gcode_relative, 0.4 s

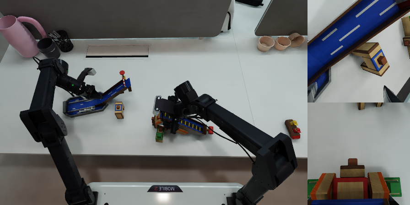R 318 0 116, 9 61 -78, 99 -14 0, 67. L 425 304 117, 1 -62 -78, -46 -70 55, 74. Camera 2 7 865, 46 4 -89, 1 -100 -4

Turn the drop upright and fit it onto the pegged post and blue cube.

T1 G91 G1 X0.0 Y0.0 Z0.0 A0.0 B0.0 C0.0 S26.5
T2 G91 G1 X7.6 Y4.4 Z-1.2 A-4.0 B-12.7 C-9.0 S74.4
